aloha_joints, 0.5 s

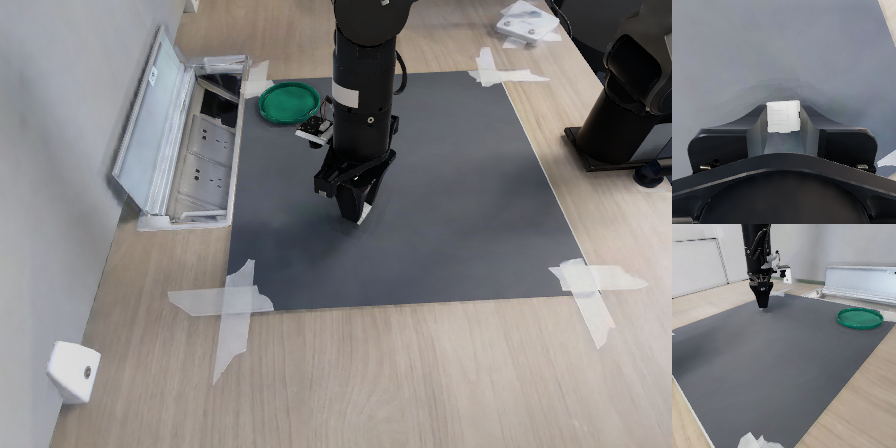R joints 8 108 -64 14 49 35, 339 86 31, 4 18 -98, 58 80 17, 25. Camera 377 412 430, -2 -60 -80, -100 7 -2
[0.139, 1.882, -1.124, 0.242, 0.853, 0.604, 0.25]

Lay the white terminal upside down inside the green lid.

[0.172, 1.661, -0.779, 0.153, 0.324, 0.467, 0.12]
